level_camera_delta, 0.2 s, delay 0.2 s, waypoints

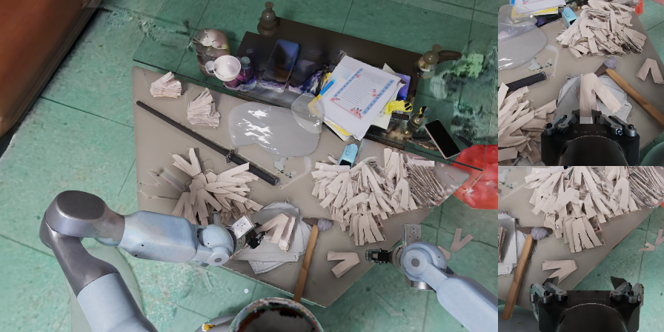R 406 1217 263, 1 97 25, 100 0 -7, 92. L 49 1268 359, 45 81 37, 57 6 -82, 22. Camera 1409, 0 91 42, 100 0 0

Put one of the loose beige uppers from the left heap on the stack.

R532493490500497500501 L530501494502509500482
